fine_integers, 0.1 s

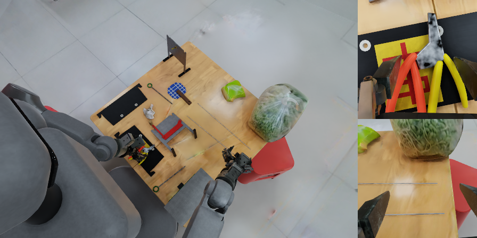R 544 -201 127, 80 13 -58, 15 -99 0, 88. L 229 146 24, 42 -9 -90, -21 -98 1, 66. Camera 171 -177 1111, 26 28 -93, 73 -68 0
54378,-20095,12660,-27212,-2086,-13975,8820,22854,14596,2408,29981,-3135,6806,6554

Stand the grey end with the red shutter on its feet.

54377,-20094,12660,-27212,-2087,-13975,8820,23071,14559,4413,29978,-3142,6927,5995
